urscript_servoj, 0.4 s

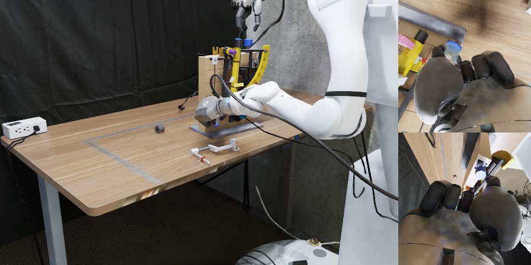R joints 34 -48 -83 -72 19 61 58, 511 -76 377, 0 -1 -100, -44 -90 1, 43, tips -85 -137 224, -81 -189 225, -38 -138 130, -17 -140 127, 0 -149 119. L joints 81 17 15 -126 42 32 -1, 473 139 72, 33 -54 -78, 79 60 -8, 37, tips -58 147 220, -59 197 221, -22 149 125, -2 151 121, 15 158 110. Camera -520 1135 496, 69 -64 -32, -68 -73 0
servoj([0.5944, -0.8369, -1.4409, -1.2570, 0.3241, 1.0647, 1.0085]) # right
rq_move(140) # right
set_thumb([-0.085, -0.137, 0.224]) # right
set_index([-0.081, -0.189, 0.225]) # right
set_middle([-0.038, -0.138, 0.130]) # right
set_ring([-0.017, -0.140, 0.127]) # right
set_little([0.000, -0.149, 0.119]) # right
servoj([1.4179, 0.2959, 0.2562, -2.1987, 0.7249, 0.5502, -0.0174]) # left
rq_move(155) # left
set_thumb([-0.058, 0.147, 0.220]) # left
set_index([-0.059, 0.197, 0.221]) # left
set_middle([-0.022, 0.149, 0.125]) # left
set_ring([-0.002, 0.151, 0.121]) # left
set_little([0.015, 0.158, 0.110]) # left

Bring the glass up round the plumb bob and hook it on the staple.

rq_move(135) # right
set_index([-0.081, -0.188, 0.225]) # right
servoj([1.4109, 0.2914, 0.2579, -2.1667, 0.7167, 0.5362, -0.0074]) # left
rq_move(254) # left
